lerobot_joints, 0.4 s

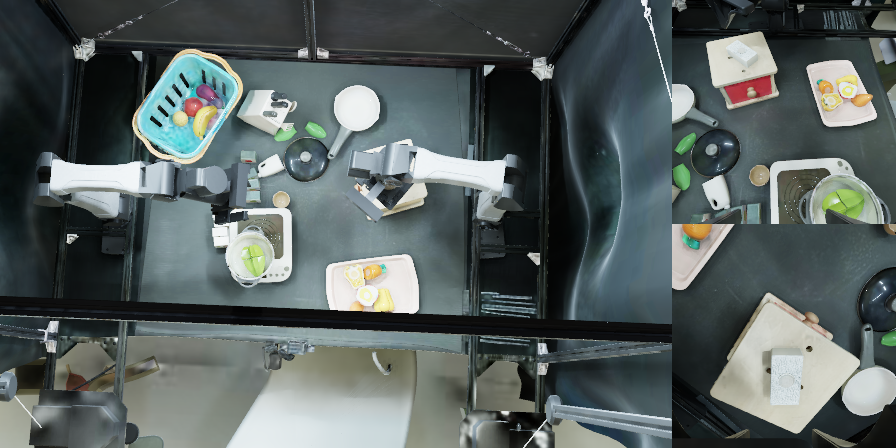R joints -13 89 89 -87 2 -59, 79 -221 202, 5 5 -100, 64 77 7, 54. L joints 1 73 74 -43 1 0, -9 123 242, -3 -75 -66, -100 3 1, 73. Camera -393 -87 2214, 17 0 -99, 1 -100 0
{"right_j1.pos": -13.4, "right_j2.pos": 88.6, "right_j3.pos": 88.7, "right_j4.pos": -86.8, "right_j5.pos": 2.1, "right_j6.pos": -58.6, "right_grip.pos": 73, "left_j1.pos": 0.7, "left_j2.pos": 72.8, "left_j3.pos": 73.8, "left_j4.pos": -42.8, "left_j5.pos": 0.8, "left_j6.pos": 0.0, "left_grip.pos": 98}

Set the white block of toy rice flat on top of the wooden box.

{"done": true}
